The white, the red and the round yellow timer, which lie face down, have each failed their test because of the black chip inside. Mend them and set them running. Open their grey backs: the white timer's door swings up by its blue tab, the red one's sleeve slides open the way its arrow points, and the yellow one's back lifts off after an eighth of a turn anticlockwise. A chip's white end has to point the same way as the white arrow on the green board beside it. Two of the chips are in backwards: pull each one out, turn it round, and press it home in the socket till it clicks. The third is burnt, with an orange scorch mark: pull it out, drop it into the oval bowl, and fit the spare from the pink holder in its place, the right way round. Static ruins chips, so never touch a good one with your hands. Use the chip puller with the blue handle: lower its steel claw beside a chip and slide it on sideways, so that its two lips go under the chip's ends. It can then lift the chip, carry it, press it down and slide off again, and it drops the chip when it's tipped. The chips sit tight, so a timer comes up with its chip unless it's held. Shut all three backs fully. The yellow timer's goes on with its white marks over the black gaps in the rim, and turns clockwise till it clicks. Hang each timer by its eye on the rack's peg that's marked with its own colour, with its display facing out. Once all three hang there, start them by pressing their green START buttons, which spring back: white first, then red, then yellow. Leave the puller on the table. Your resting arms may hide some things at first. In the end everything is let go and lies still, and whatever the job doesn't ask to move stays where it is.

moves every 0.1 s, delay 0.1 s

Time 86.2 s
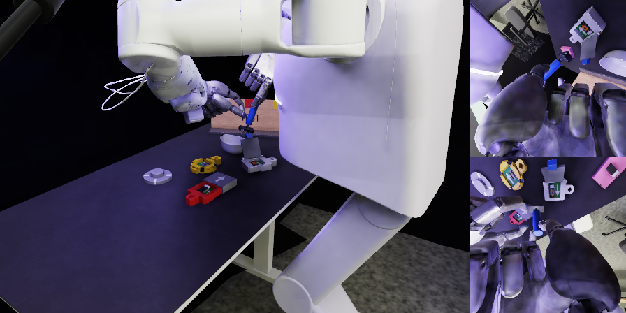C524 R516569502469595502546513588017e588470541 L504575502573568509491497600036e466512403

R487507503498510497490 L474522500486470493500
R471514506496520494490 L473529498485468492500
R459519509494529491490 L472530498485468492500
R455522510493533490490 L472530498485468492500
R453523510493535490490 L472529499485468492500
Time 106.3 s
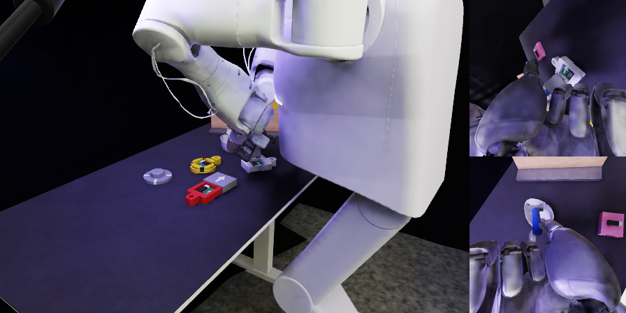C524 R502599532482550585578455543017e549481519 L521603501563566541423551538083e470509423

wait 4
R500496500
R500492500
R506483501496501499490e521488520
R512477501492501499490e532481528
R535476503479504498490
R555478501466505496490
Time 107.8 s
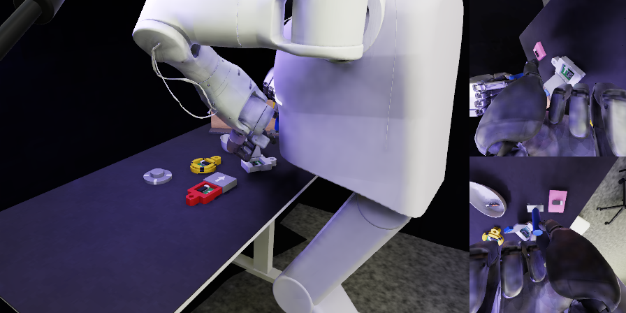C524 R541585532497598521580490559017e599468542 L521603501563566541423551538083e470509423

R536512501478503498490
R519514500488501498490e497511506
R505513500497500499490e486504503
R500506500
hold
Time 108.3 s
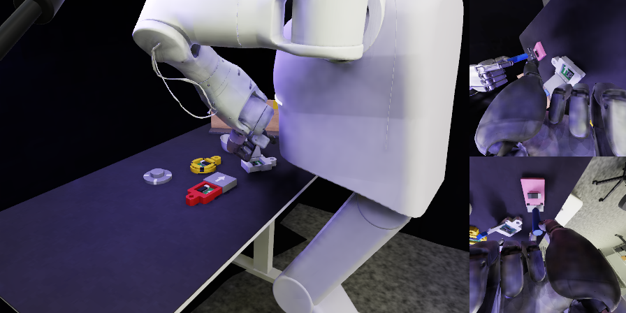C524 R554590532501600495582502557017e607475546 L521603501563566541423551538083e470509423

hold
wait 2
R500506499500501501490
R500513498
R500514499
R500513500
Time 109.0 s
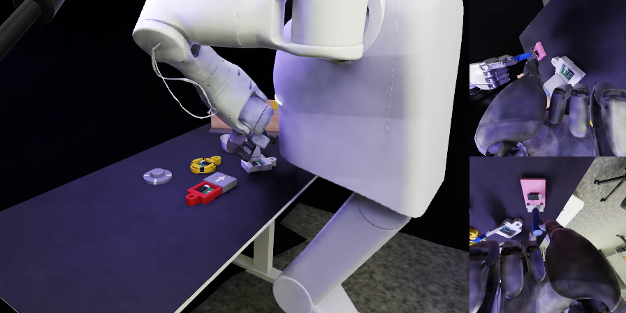C524 R554594531500600495583503556017e606478547 L521603501563566541423551538083e470509423

R501510500
R501507499
R500504500
hold
hold
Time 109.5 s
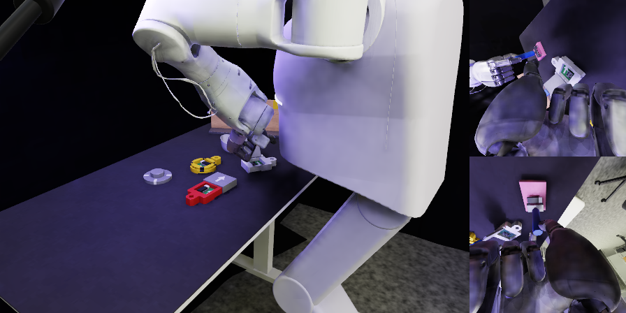C524 R554597531500600495583503556017e604481548 L521603501563566541423551538083e470509423

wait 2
R501500501
R501500504
R502500507
R502500507
R502500507
R502500507
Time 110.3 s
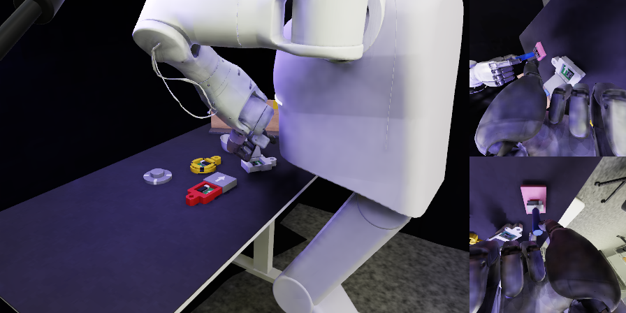C524 R555597534500600495583503556017e605481548 L521603501563566541423551538083e470509423

R502500507
R502500504
hold
hold
hold
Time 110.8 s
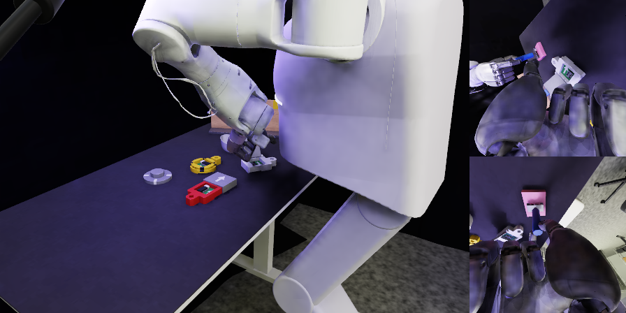C524 R555597536500600495583503556017e605481548 L521603501563566541423551538083e470509423

R500497500
R500494500
R500490500
R500486500
R500484501
R500484501
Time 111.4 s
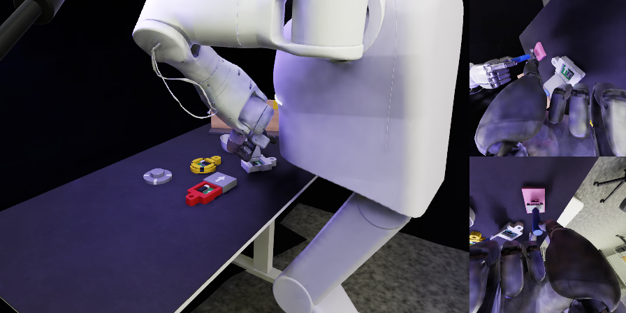C524 R555592536499600495583503556017e607478547 L521603501563566541423551538083e470509423

R500488501e497488494
R500493500e494490495
R500497500
hold
hold
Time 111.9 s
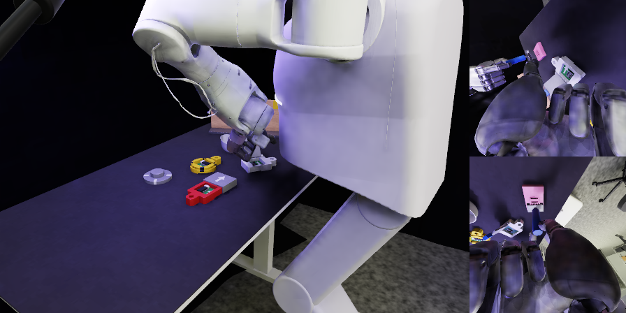C524 R555588536500600495583503556017e606473545 L521603501563566541423551538083e470509423

hold
R500495500
R500491500 L499501500
R482494488500513500490 L499502500
R463497476500526500490 L500503500
R453500469500533500490e481496498 L500504500
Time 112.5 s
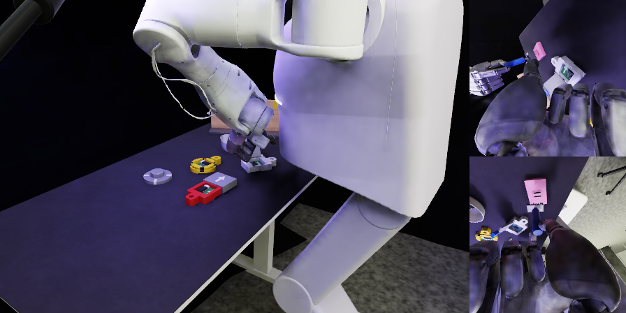C524 R549585533498600495590504544017e605472544 L521604501563566541423551538083e470510423

R449503466500536499490e473502500 L500503500
R448504464500537499490 L500502500
R448503464499537500490 L500502500500499501500
R459508470499529500490 Le502497504
R470513476500521499490
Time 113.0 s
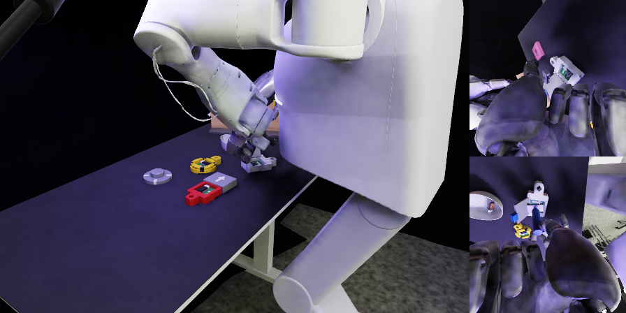C524 R521587515495600496597504477017e590475544 L521605501563566541422550538083e470510424

R484513488500511499490
R497513496e480503493
R500507500e487497493
hold
hold
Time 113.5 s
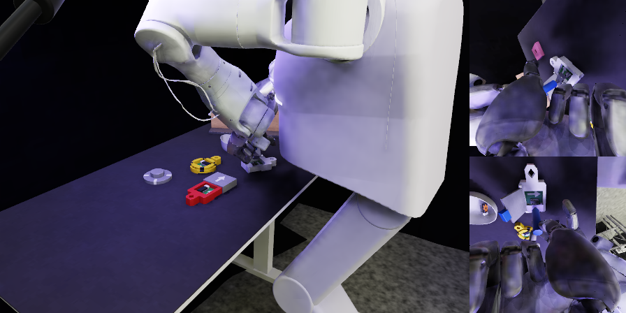C524 R515592511495600497593503464017e578479542 L521605501562566541422550538083e470510425

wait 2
R500505500 L500507500
R500509500500500501490 L500515500499500499500
R501510500 L500515500
R500510500e486500493 L501512500
R500505500e486495491 L501509499
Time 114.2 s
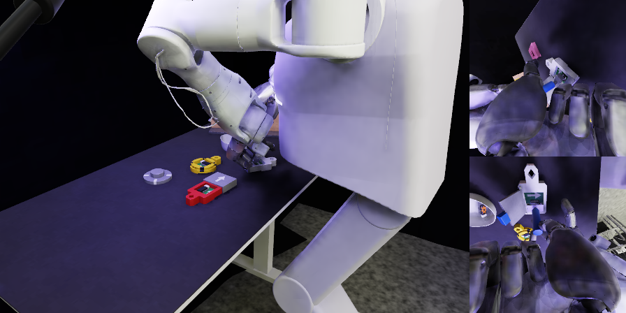C524 R515596511494600496593504463017e576481542 L521611501563566541422551537083e471513426

L501506499
L500503500
L500503499
L500503498
L500502498
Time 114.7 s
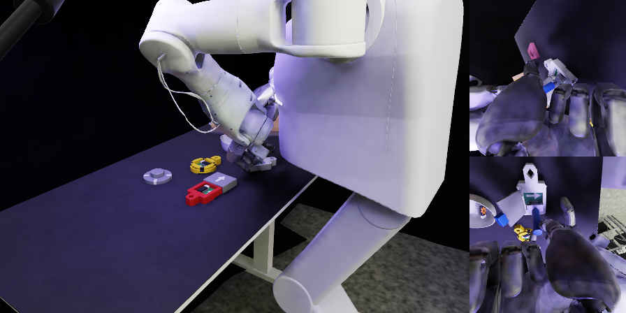C524 R515596511494600497593504464017e573480540 L521611502563566541422550538083e471515426

L500502497
L500503497
L500503498
L500502498
L500502498
L500502497
L500503497
L500503498
L500502498
R500500502 L500503498
R500501503 L500504497
R499502502 L500503497
R499503500e489496492 L500503497
R500504500e487494489 L500503497
R500503501 L500503497
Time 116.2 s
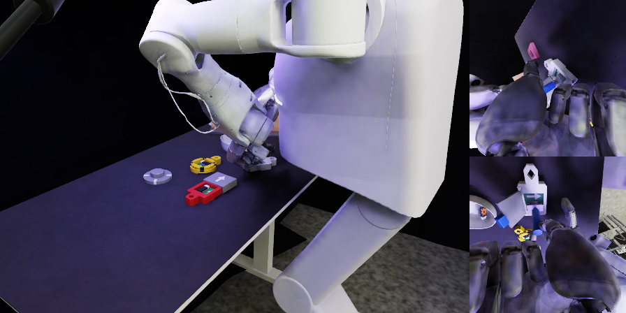C524 R515597512494600496593504463017e571480539 L521611502563566541422550538083e471515426

R500502500 L500503497
R500503500 L500503497
R500504500e488497490 L500503497
R500504500e485495487 L500503497
R500503500 L500503497
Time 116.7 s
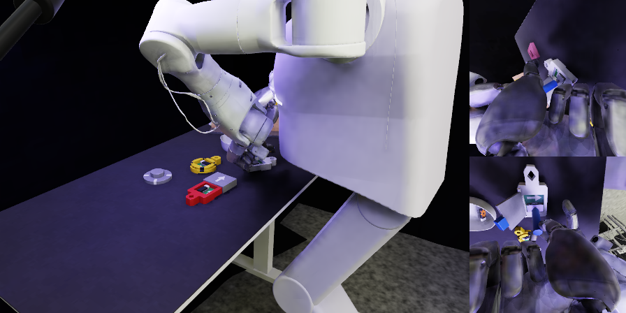C524 R515599512494600496593504463017e567479536 L521611502563566541422550538083e471515426

R500503500 L500503497
R500503500 L500503497
R500502500e492498492 L500503497
Re492497492 L500503497
R501502500 L500503497
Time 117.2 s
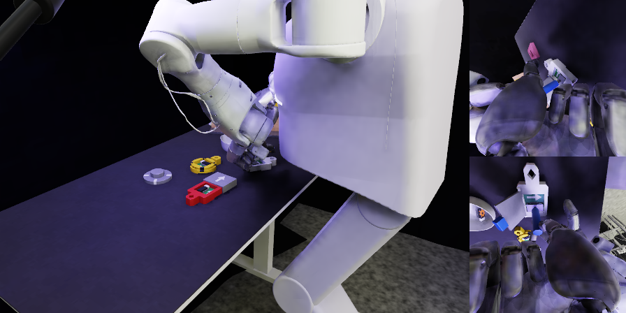C524 R515599512494600496593505464017e564478533 L521611502563566541422550538083e471515426

R501502501 L500503497
R502502501 L500503497
R502502501 L500503497
R502502501 L500503497
R502501500 L500503497
R502501500 L500503497
R502502501 L500503497
R502502501 L500503497
R502502501 L500503497
R502502501 L500503497
R501500500499500499490 L500503497
R501499500 L500503497
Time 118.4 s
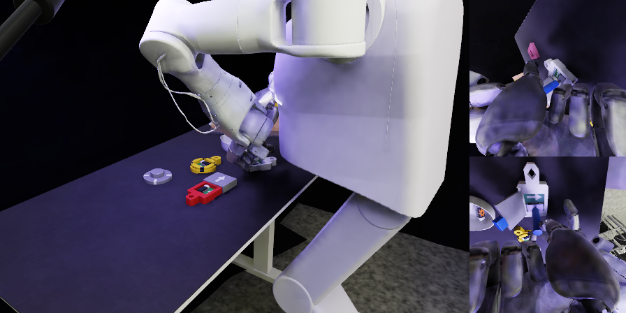C524 R515599512494600496593504464017e563478532 L521611502563566541422550538083e471515426

L500503497
Re497497496 L500503497
R503500502e497496495 L500503497
R507500503 L500503497
R508499503 L500503497
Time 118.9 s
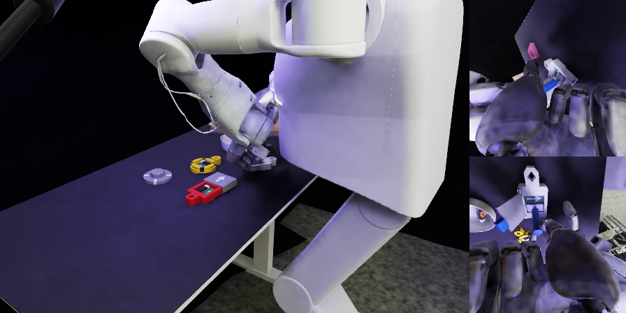C524 R516599512495600496593503464017e563477532 L521611502563566541422550538083e471515426

R508499503 L500503497
R508500503 L500503497
R508500504 L500503497
R504500503 L500503497
L500503497
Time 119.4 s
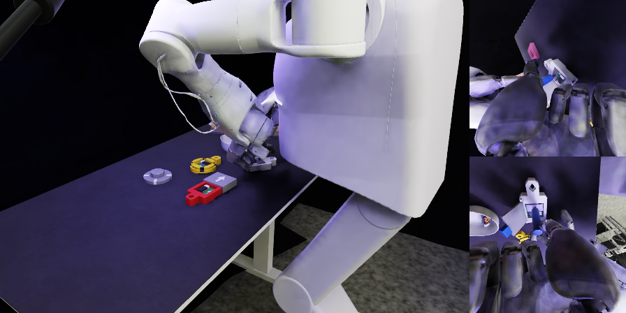C524 R520599514495600496593503464017e565476532 L521611502563566541422550538083e471515426

R499495500 L500503497
R499490500 L500503497
R498484499 L500503497
R497479499 L500503497
R496479499e506479489 L500503497
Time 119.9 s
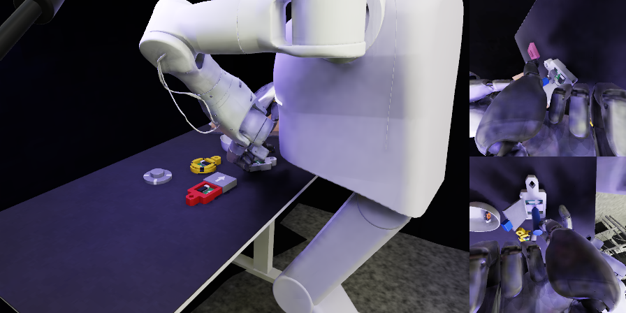C524 R519594513495600496593503464017e567472531 L521611502563566541422550538083e471515426

R495480499e505480487 L500503497
R496485499 L500503497
R498491499 L500503497
R500496500 L500503497
L500503497
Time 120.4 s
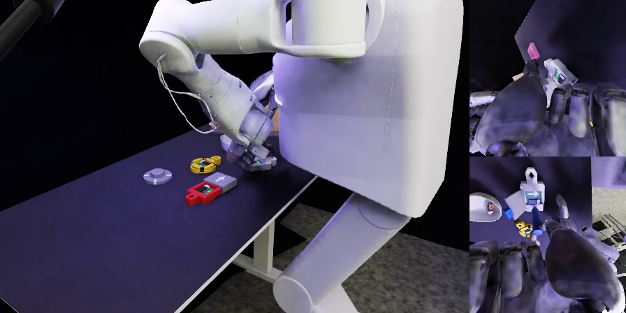C524 R518586513494600496593504464017e570465528 L521611502563566541422550538083e471515426

L500503497
L500503497
L500503497
L500503497
L500503497
L500503497
L500503497
L500503497
L500503497
L500503497
L500503497
R508499504497500495490 L500499497
R517498508495500491490 L500495497
R534495517492500485490 L500483500
R550494524488499479490 L499472502
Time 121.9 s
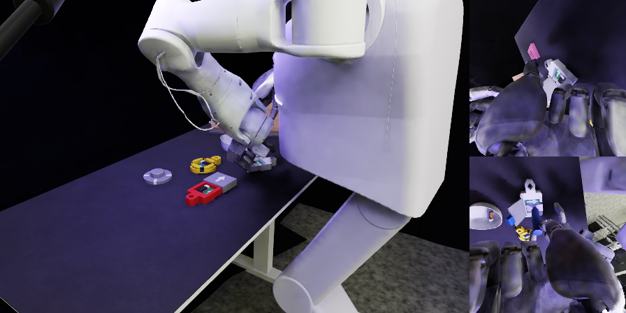C524 R524585515506599490593491464017e576463530 L521610501563566541423551537083e471513426

R556493527489494486490 L495462513499507499493
R558493528492489493490 L492455523497514497493
R556497529499484509490 L487455536496522495483
R554501531504481524490 L485459546495528493487
R549509535507494524490 L487481545495527493492
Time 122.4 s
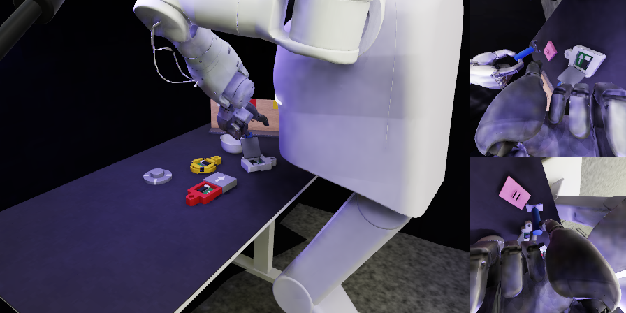C524 R554583531515598483598483486017e595459534 L517589513575563519438558553066e472500427

R544517542509508520490e535522519 L489502540495524494500
R534520539506518508490 L496512521497513497500
R527521533502525497490 L502513505499503499500
R514517518501515497490 L501508499
R504513504500504499490e513512507
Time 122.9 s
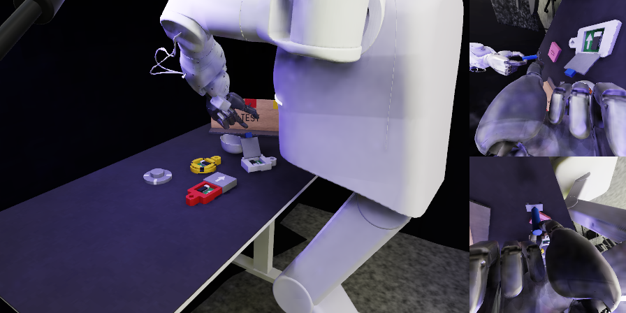C524 R573592549495600495594503465017e609467541 L513590526581558495457565563061e479505441

R499506500e512507503
Le498505497
Le498504497
hold
hold
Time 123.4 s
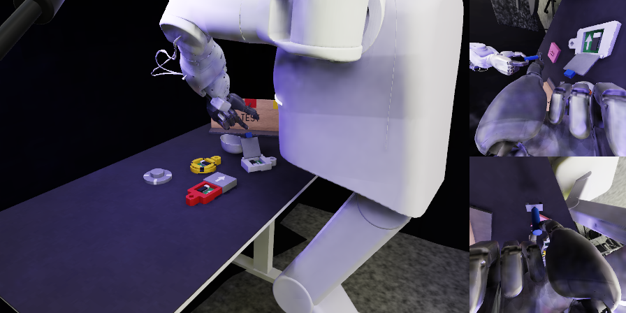C524 R573594550495600494593502463017e612470542 L513590526581558495457565563061e479506440

hold
hold
hold
hold
hold
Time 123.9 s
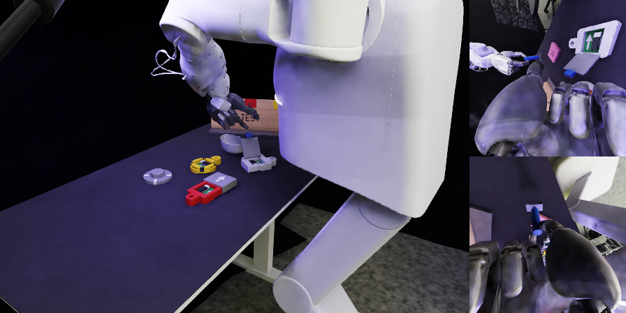C524 R573594550495600495593502463017e612470543 L513590526581558495457565563061e479507440

R500502500 L500507500
R500504500 L501514499
R501509500 L502517498
R501514500 L501517498
R500514499e513515506 L502510495
R500512499500501501490e516514505 L504502493e494504491
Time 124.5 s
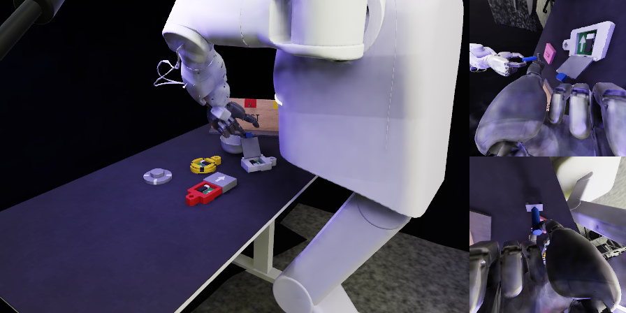C524 R573599550495600495593502463017e613474545 L514597525581558495457565563061e479510441

R500508500 L504495489e490499486
R500505500 L505491485
R500502500 L505490484
L506491482
R501500500500500500514e507501499 L507495480
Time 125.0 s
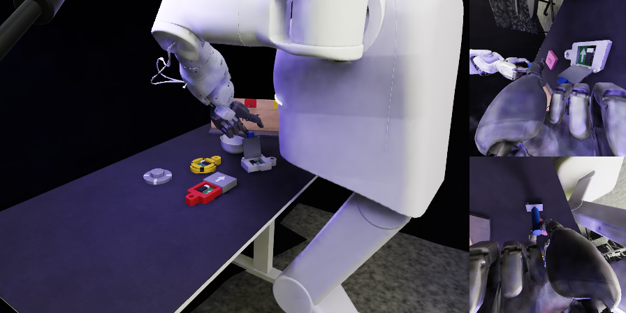C524 R573602550494600495593503463017e617478546 L517594517581558495458565563061e475508434

R501500501e508502499 L507498480
R501500501500499500508 L507502480
R502500502 L507505480
R501500502500500500512 L506509481
R501500502500500500512 L506511482
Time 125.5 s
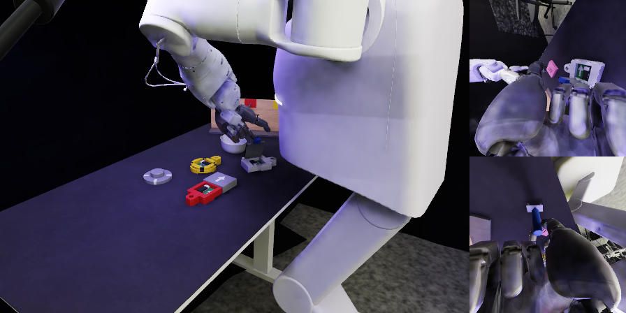C524 R574602551495600495593503463028e618478546 L521595506581558495457565563061e472506428

R501497501500500500506 L506514485
R500494500 L505517487
R500487500 L504519490
R500482500 L503521492
R499482500 L502518496
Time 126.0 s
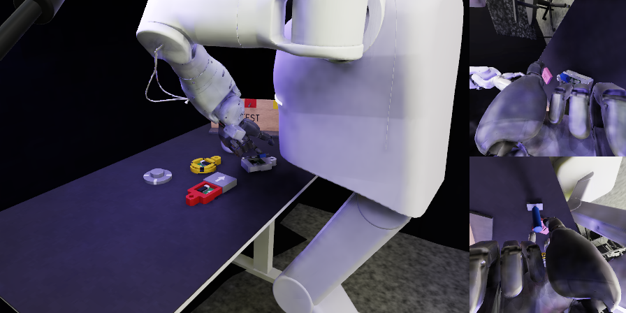C524 R574598551495600495593503463035e617474544 L523603499581558495457565563061e471510425

R500484500 L502515498
R500489500e491489495 L501512499
R500493500e490492497 L501510500
R501497500 L500506500
L500503498
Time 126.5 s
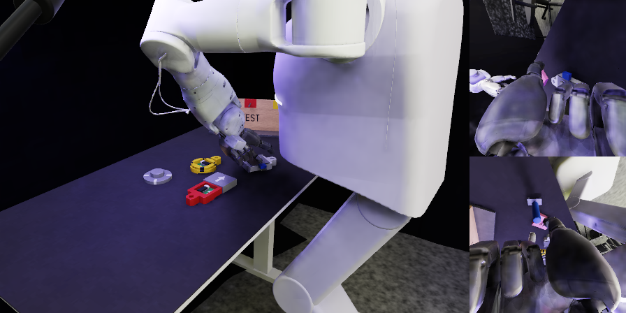C524 R574592551495600495593503463035e614468541 L524609499581558496458564564060e471514426

L499500498
L500496498
L500487498
L500480500
L499479501
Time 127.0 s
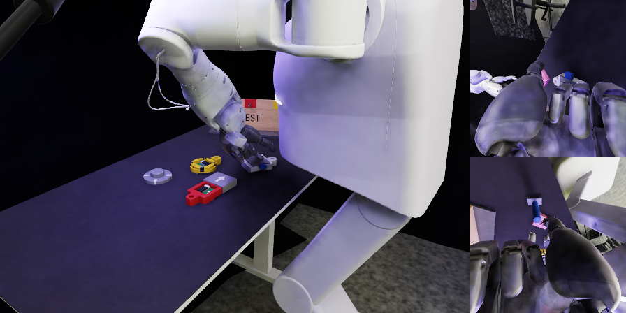C524 R574592551494600495593503463035e614468541 L524604498581558495457565563060e471511425

L499481500
L500487500
L500493500
L500497500
hold
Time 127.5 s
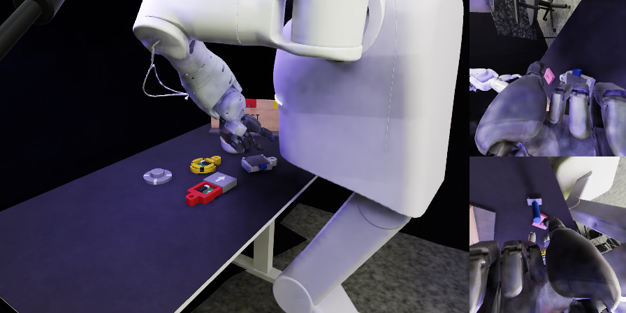C524 R574592551495600495593503463035e614468541 L524599498581558495457565563060e470507423

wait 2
Le497511490
Le495523482
Le496528479
Le498530478
L498500500e500534476
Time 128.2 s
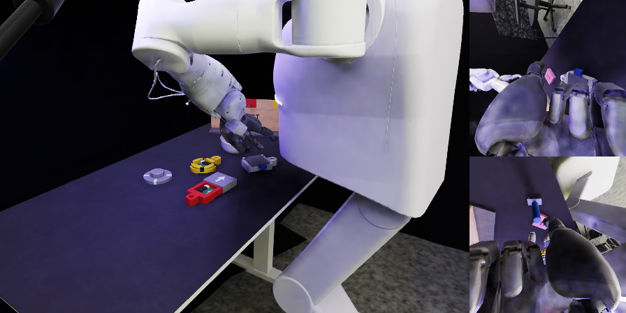C524 R574592551495600495593503463035e614468541 L525598499581558495458565564060e469514418

L496501500e502538474
L494501499e504536476
L493501499
L493501499
L494501500
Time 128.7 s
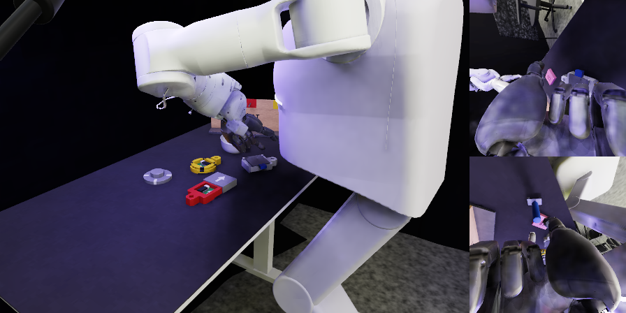C524 R574592551495600495593503463035e614468541 L525598499582558495458565564060e469525412

L496501500
L498500500
hold
hold
hold
